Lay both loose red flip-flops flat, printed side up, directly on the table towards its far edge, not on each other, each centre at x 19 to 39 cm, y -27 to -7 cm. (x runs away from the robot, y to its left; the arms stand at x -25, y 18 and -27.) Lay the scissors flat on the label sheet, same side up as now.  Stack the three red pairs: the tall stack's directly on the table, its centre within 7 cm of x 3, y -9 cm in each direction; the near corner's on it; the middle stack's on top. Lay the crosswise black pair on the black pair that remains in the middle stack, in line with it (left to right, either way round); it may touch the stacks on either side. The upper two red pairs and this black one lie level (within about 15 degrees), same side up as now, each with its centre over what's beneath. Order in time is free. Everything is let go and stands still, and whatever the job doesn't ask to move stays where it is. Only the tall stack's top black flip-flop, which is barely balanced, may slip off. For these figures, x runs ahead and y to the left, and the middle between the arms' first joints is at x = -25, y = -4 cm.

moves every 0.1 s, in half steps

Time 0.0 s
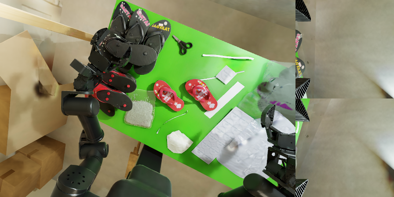C608 R602645226509528596600498491105e552634093 L446641283557524578581500441105e409639150

R482506508497494499500e505500502
R428524524490474496500e516498508
R362546534476452490500e531498517
R319566524467436488500e542496523
R301578496462428486500e550492527
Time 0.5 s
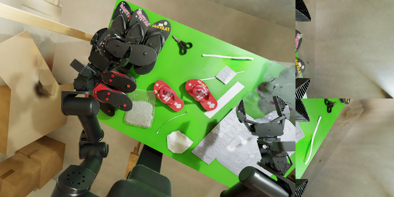C608 R577655230482543589597493523105e557634096 L446641283557524578581500441105e409639150

R315588462456430484500e552488526
R342586434456436482500e551486524
R383574421461446484500e545486520
R419556425469460487500e534488514
R458534451479478491500e521492509
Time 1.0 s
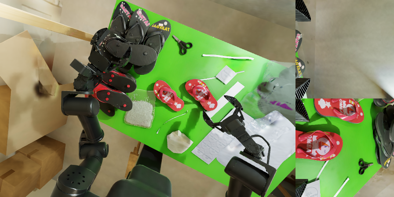C608 R541676213453575547570499571105e568630101 L446641283557524578581500441105e409639150

R482512482492490497500e509498505
R497502497
hold
hold
hold
R500522500
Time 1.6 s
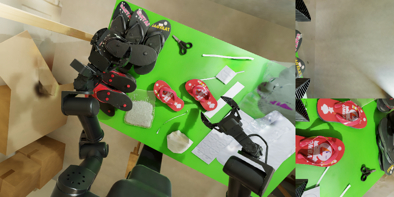C608 R540677212453576544568500573105e569630101 L446641283557524578581500441105e409639150

R498542501500498500500
R497554497
R496554495
R494552496
R495552498
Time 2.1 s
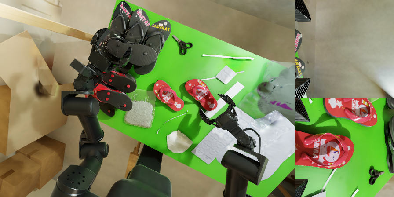C608 R540690212453576544568499574105e567631100 L446641283557524578581500441105e409639150

R497540497
R497528497
R496512500500500500460
R496504500498500501460
R496500500500500500460
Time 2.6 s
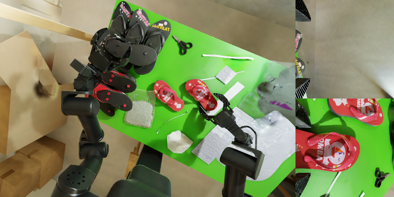C608 R540694212453577543568500574081e566632101 L446641283557524578581500441105e409639150

R498500501500500500464
R498500501500500500477
R498500501501500502477
R498500501501500502477
R500482500
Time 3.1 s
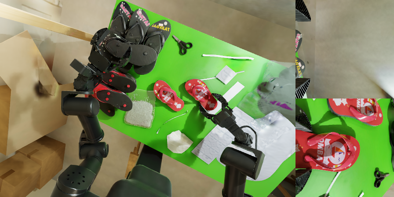C608 R540694212452576543567500574075e566631101 L446641283557524578581500441105e409639150

R500464500
R498436501
R500416500
R502442506
R503478507
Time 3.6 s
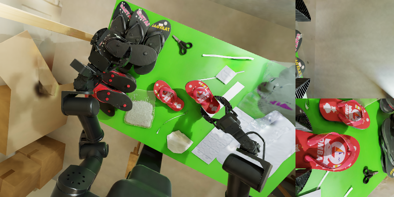C608 R539681212452576544567500574075e569630101 L446641283557524578581500441105e409639150

hold
hold
hold
R517502519500506500490
R533506538500510500490
R544508549500512500490
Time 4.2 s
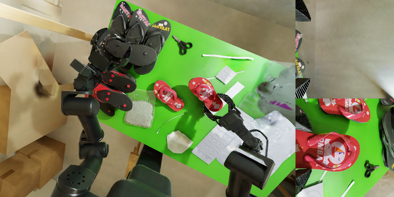C608 R544682216454577545570500571075e569631104 L446641283557524578581500441105e409639150

R547508554500514500490
R547508556502516499490
R547506554502516499490
R546508552501514502490
R547508556501514502490
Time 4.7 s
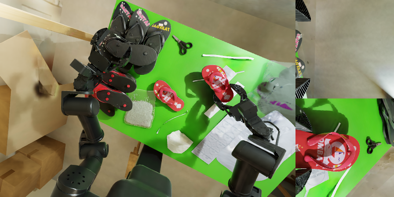C608 R554684228460577550578500562075e568633114 L446641283557524578581500441105e409639150

R547508556500516500490
R547506556502516499490
R546508552503514501490
R546510552501514502490
R534524540500510500490
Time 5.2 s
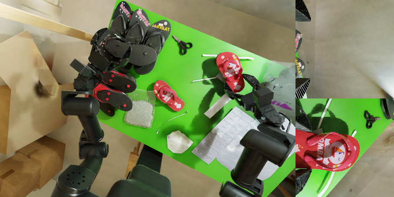C608 R567687241467576555586500551075e568633125 L446641283557524578581500441105e409639150

R520540528502506499490
R505538513
R497524503
R497508503501500502526
R496504502501500502526
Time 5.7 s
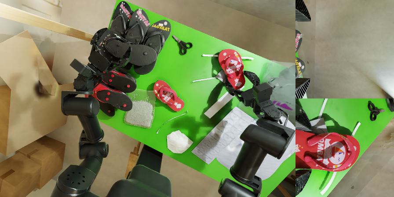C608 R570694244468576556587500549083e566633128 L446641283557524578581500441105e409639150

R496500502500500500522
R499500503500500500510
hold
hold
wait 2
R496482502
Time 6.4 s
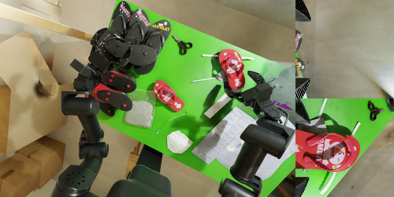C608 R569694244468576556587500549100e567633129 L446641283557524578581500441105e409639150

R498464501
R501438502
R504422500
R503410503
R503410503
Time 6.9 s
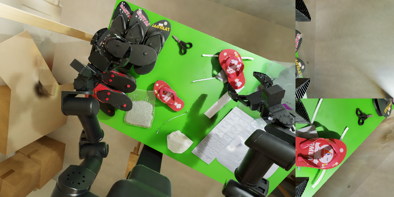C608 R569677244468576556587501549100e570632129 L446641283557524578581500441105e409639150

R503446503
R503482503
hold
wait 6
R480508493497498499500e496504495
R426528474496490495500e484512483
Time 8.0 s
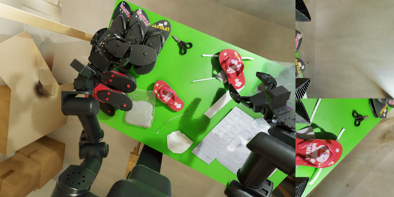C608 R566673243469577555586499550100e570631129 L446641283557524578581500441105e409639150

R355544448496478491500e471520462
R291550416495470493500e458526446
R254536388497466499500e450526437
R251512370500466504500e449522430
R273486367502472510500e453516433
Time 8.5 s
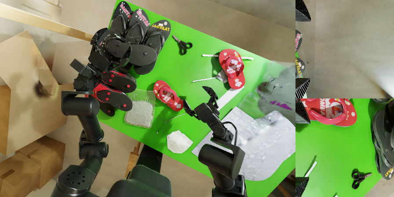C608 R515681219460579546572497570100e561636116 L446641283557524578581500441105e409639150

R322470386502480514500e462508445
R389474425500486511500e474504463
R455486471502494504500e488502486
R486494493
hold
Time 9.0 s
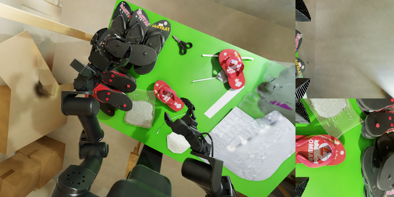C608 R496677207452577543566500575100e556637109 L446641283557524578581500441105e409639150

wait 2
R499520498
R499540498
R503554497
R504554498
R504552498
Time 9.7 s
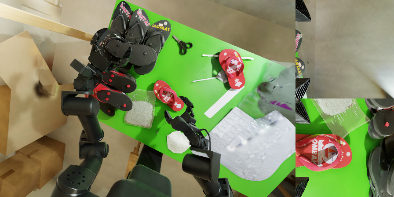C608 R496687206452576543566499575100e555637104 L446641283557524578581500441105e409639150

R502552499
R502540499
R502528499
R501512502500500500460
R501504502500500500460
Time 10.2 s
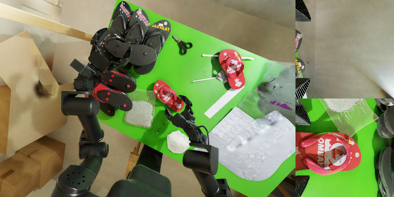C608 R496695206452577542566500575088e553637103 L446641283557524578581500441105e409639150

R501498502501500502460
R501498502501500502472
R503500501500500500479
R501500502500500500479
R501500502500500500479
R503482501
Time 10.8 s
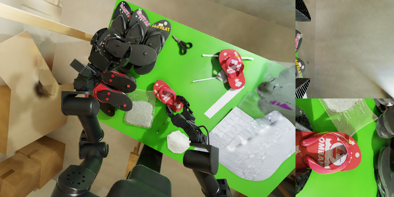C608 R496694206451576542566500575073e554637103 L446641283557524578581500441105e409639150

R503464501
R500434506
R500414504
R499440507
R499478507
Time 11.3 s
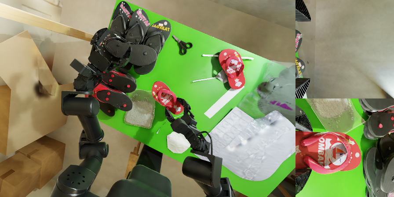C608 R496681206451576543566500575073e555637106 L446641283557524578581500441105e409639150

hold
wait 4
R519502514500504500490
R538504528500508500490
R551504539500510500490
R552502541500512500490
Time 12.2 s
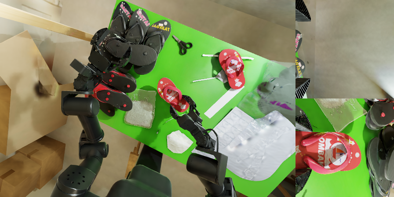C608 R502682210453577544569501573073e556637107 L446641283557524578581500441105e409639150

R553502543502512499490
R552504541501512502490
R555504542500512500490
R555502542502512499490
R552502541503512501490
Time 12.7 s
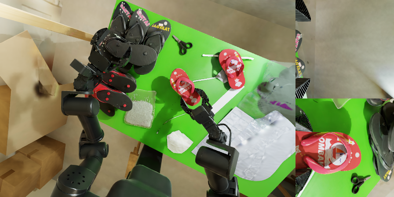C608 R517683221459577549576500564073e557637112 L446641283557524578581500441105e409639150

R552504541501512502490
R555504542500512500490
R553502543500512500490
R553502543501512502490
R553502543503512501490
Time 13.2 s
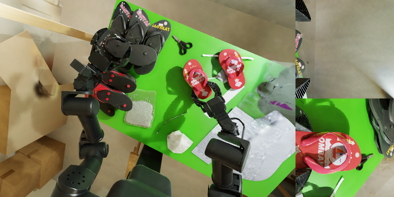C608 R530685231464577553583500556073e557638117 L446641283557524578581500441105e409639150

R551508539502512499490
R548514536500510500490
R533530527501506502490e508498514
R520544518
R510540504
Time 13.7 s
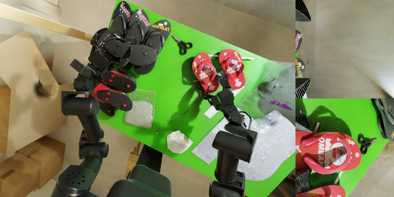C608 R539692237467576555586500552073e558637121 L446641283557524578581500441105e409639150

R504524500
R498510501500502500527
R498504501500502500527
R498500501501502502523
R499500498500502500511
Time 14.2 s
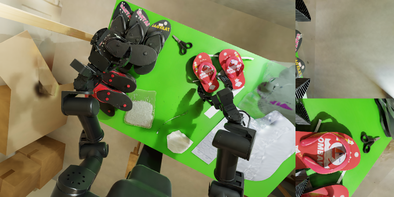C608 R539694238467576556586500551099e557638121 L446641283557524578581500441105e409639150

hold
hold
hold
hold
R498484501
R498466501
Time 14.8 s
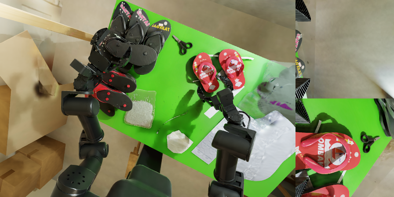C608 R539692237468577555587500550100e557638121 L446641283557524578581500441105e409639150

R499426503503498501481e530490514
R502400504502498499481e540484522
R503430507504498498484
R499472509502498499493
hold
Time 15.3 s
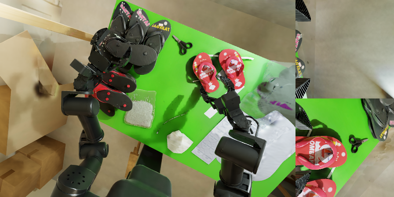C608 R539679237467576556586500551081e562636124 L446641283557524578581500441105e409639150

hold
hold
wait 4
R490502506501498502500e497500503
R466502527502492504500e501498528
R433498558503484507500e503492559
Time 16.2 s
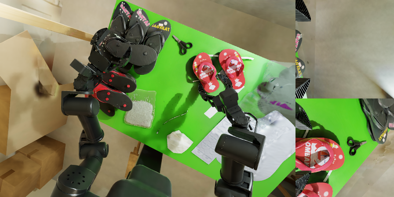C608 R534679241463576554584502554081e563634129 L446641283557524578581500441105e409639150

R410490581505476507500e505482589
R401486591504474505500e506470608
R403482595503474503500e506456619
R419478597503476501500e506442619
R441474592503480497500e506434612
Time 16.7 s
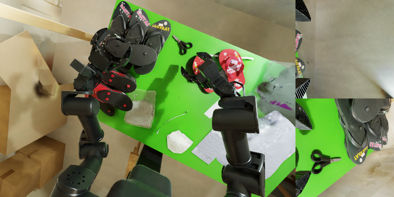C608 R511676263448573545570505571081e564625155 L446641283557524578581500441105e409639150

R466472586504486494500e504430598
R486470575505490491500e501434580
R501474560505496491500e501444558
R501482539502498495500e499464535
R502492516e498484516
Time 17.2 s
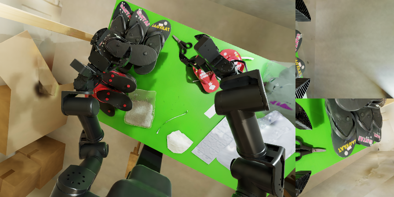C608 R508671277449574544566500575081e565612171 L446641283557524578581500441105e409639150

R498496505
R494498502
R494498500
R494498500
R494498500
R494498500
R494498500
R496498500
R496498500
R496498500
R496498500
R496498500
hold
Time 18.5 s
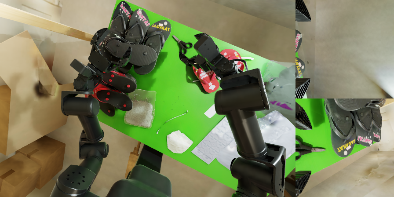C608 R508671277449574544565500576081e564612171 L446641283557524578581500441105e409639150

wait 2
R498530501
R496558500
R500580496
R500580496499502498500
R503578497
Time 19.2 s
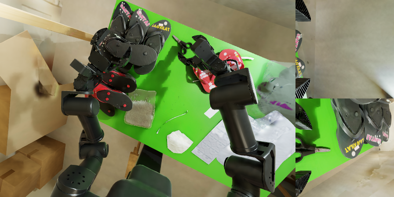C608 R507684278449574545565499576081e560615171 L446641283557524578581500441105e409639150

R502578495
R505554496
R505530496e499494507
R503512501e506490508
R510508502
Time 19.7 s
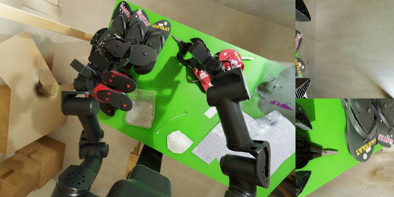C608 R506694277449574544566500576081e557615172 L446641283557524578581500441105e409639150

R510504502500502500495
R507502501500502500495
R507502501500500500490
R506502500500500500490
R506502500499502498490
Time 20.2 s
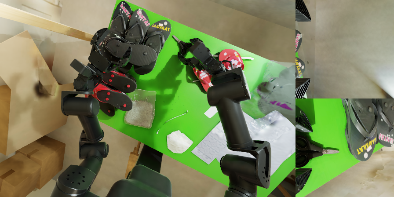C608 R506694277449574544566500575071e557615172 L446641283557524578581500441105e409639150

R504502500499500498490
R504502500500500500490
R504500500500500500490
R504500500500500500490
R504500500499500498490
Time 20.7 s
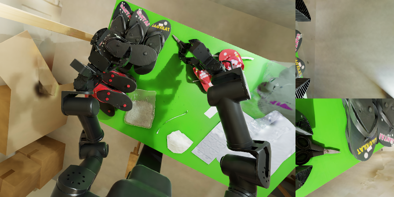C608 R506694277449574544566500575062e557615172 L446641283557524578581500441105e409639150

R504500500499500498495
R504500500500500500495
R504482500500500500495
R504466500500502500505
R504446505
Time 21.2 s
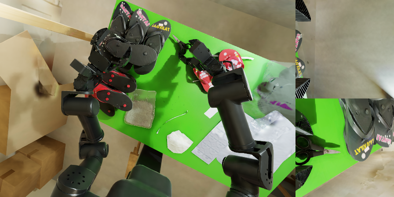C608 R506692276449574544566501575061e559615171 L446641283557524578581500441105e409639150

R505436507
R505432507
R507432506e531472507
R507458506e522478506
R511486506
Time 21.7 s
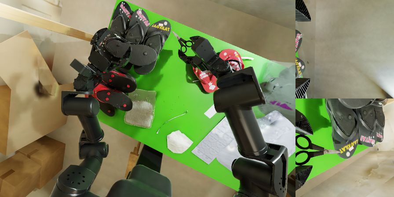C608 R506677277449573544566501575062e565611172 L446641283557524578581500441105e409639150

R506504500
R506504500
R506502500
R506502500
R506502500
R506502500
R507502501
R504502500
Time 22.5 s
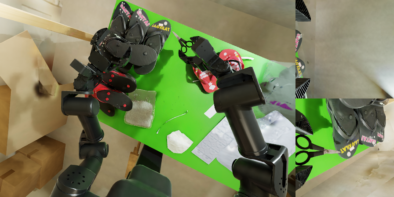C608 R507677277449574544566501575062e566610171 L446641283557524578581500441105e409639150

R504502500
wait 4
R512500478499490498500
R521500452499480498500
R532498441502476499500
R529498436502474499500
R529502434500474500500
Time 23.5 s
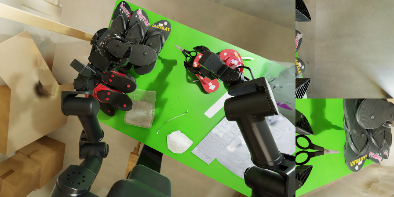C608 R513677264442574534551500586062e576609165 L446641283557524578581500441105e409639150

R526502433500472500500
R529502434500474500500
R531502433500474500500
R529500434499474498500
R528502432499474498500
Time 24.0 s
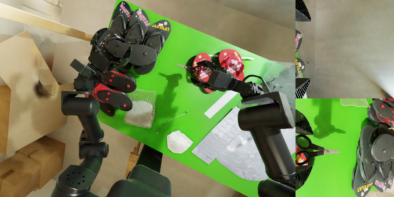C608 R520677246435574518528501596062e586606156 L446641283557524578581500441105e409639150

R527498435502474499500
R531500435502474499500
R531502433500474500500
R528502432498474501500
R528500432500474500500
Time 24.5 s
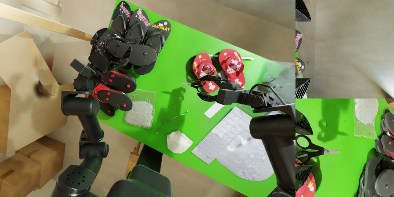C608 R527676229433574503504500600062e593603149 L446641283557524578581500441105e409639150

R529502434500474500500
R529502434500474500500
R529502436500476500500
R530504438499476498500
R528506436499476498500
